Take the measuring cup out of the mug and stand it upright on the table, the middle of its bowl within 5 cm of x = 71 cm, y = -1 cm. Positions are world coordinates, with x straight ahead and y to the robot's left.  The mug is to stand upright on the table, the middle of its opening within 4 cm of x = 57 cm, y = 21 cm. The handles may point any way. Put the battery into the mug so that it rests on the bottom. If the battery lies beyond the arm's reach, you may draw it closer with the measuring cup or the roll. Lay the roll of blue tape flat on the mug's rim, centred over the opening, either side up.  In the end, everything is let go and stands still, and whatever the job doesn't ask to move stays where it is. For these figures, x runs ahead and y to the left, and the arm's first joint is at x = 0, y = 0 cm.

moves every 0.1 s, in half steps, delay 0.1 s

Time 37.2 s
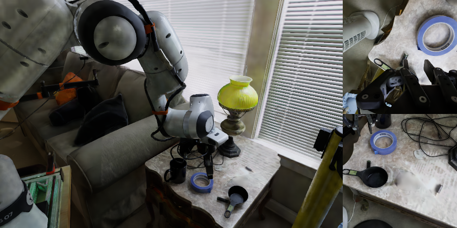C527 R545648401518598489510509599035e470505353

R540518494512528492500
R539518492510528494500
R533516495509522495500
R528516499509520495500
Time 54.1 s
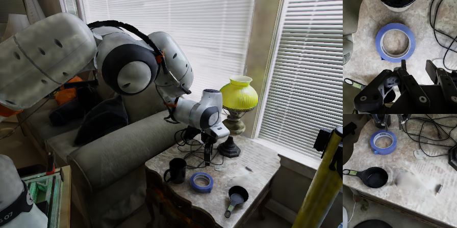C527 R546652427504600498528501596043e473520359

R498504504504496507500
R500504503502498506500
R501504501
hold
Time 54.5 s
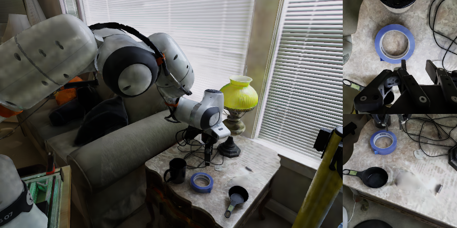C527 R546652427502600499526500596043e474521359

hold
hold
hold
hold
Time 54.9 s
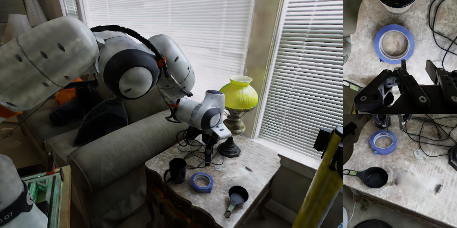C527 R546653427501600500526500597043e474522359

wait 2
R496514501
R491530502
R487558506
R484582512
R490574516
R499574517
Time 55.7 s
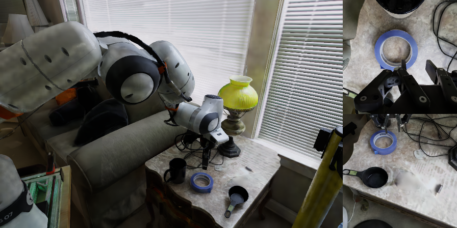C527 R543659427498600499526501597043e475525360

R505570514502502493500
R509566510501502492500
R512566508501502492500
R514556507502500490500
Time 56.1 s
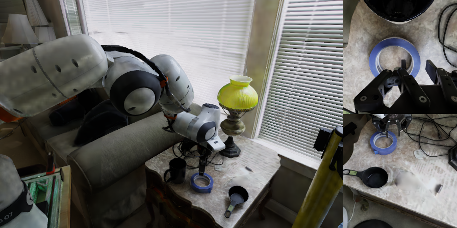C527 R540669428496600499526502597043e475533361

R517546507502500490500
R517530507501500489500
R518516505499500490500
R517508507499500490500
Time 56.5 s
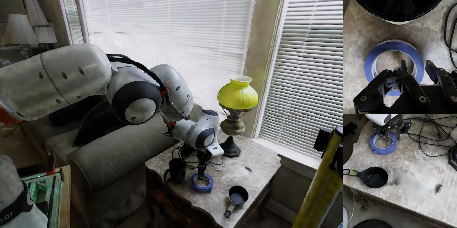C527 R540675428496600500527501596043e476538362

R515504505499498490500
R514504504499498490500
R513504502499500490500
R510504502499500493460
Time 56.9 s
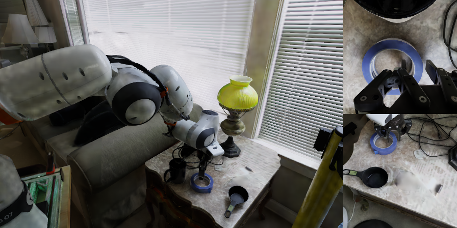C527 R541675429497600500526501596043e475539362

R506504500499500496460
R503502500500502497461
R503502500500502497471
R501500499500502500481
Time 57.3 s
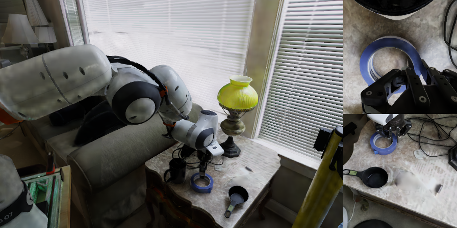C527 R542676429500600500526500597019e475539363

R499500499500500500483
R499500499500500500483
R499500499500500500483
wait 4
R499484499
R499468499
R499426499
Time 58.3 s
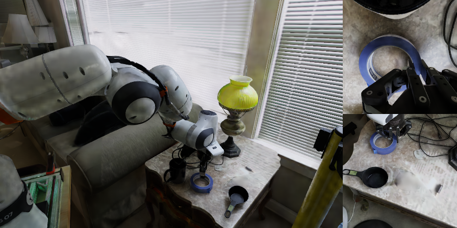C527 R542676429501600500526500597017e475538363

R497384497
R492354494
R482340489
R458356486497500508490
